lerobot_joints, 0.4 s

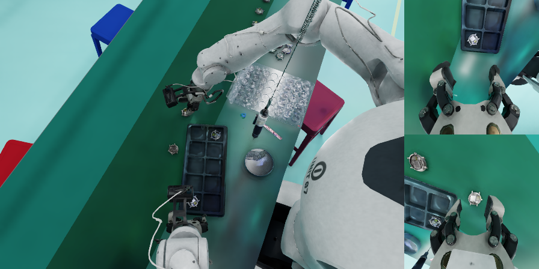R joints -3 -52 -35 -62 1 -12 24, 529 -258 49, 31 27 -91, 65 -76 0, 55. L joints 67 -47 -49 -117 46 -17 -69, 329 127 140, 18 -38 -91, -89 -45 1, 80. Camera 258 186 962, 16 -37 -92, -91 -41 0
{"right_j1.pos": -2.8, "right_j2.pos": -52.1, "right_j3.pos": -35.3, "right_j4.pos": -62.1, "right_j5.pos": 0.7, "right_j6.pos": -12.1, "right_j7.pos": 24.4, "right_grip.pos": 46, "left_j1.pos": 67.3, "left_j2.pos": -46.5, "left_j3.pos": -49.1, "left_j4.pos": -116.5, "left_j5.pos": 46.1, "left_j6.pos": -17.2, "left_j7.pos": -69.3, "left_grip.pos": 66}

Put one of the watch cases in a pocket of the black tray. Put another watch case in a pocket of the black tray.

{"right_j1.pos": -3.6, "right_j2.pos": -52.8, "right_j3.pos": -35.2, "right_j4.pos": -60.8, "right_j5.pos": 0.8, "right_j6.pos": -12.3, "right_j7.pos": 24.1, "right_grip.pos": 46, "left_j1.pos": 66.3, "left_j2.pos": -45.7, "left_j3.pos": -48.3, "left_j4.pos": -116.7, "left_j5.pos": 45.6, "left_j6.pos": -16.9, "left_j7.pos": -69.0, "left_grip.pos": 67}
